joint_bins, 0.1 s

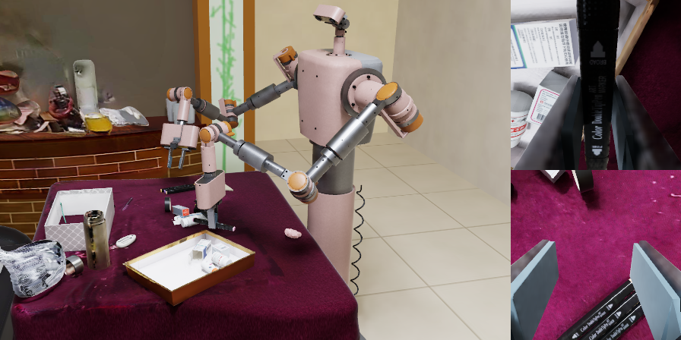R joints 144 -61 -118 -85 62 96 -25, 544 -271 137, 29 39 -88, 82 -58 1, 40. L joints -137 -89 146 -80 -40 109 -18, 521 184 90, -3 5 -100, -65 -76 -2, 14. Camera 945 1739 857, -32 -88 -34, -94 34 0

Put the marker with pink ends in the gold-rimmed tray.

128 128 128 128 128 128 128 132 123 133 127 139 125 123 151 31
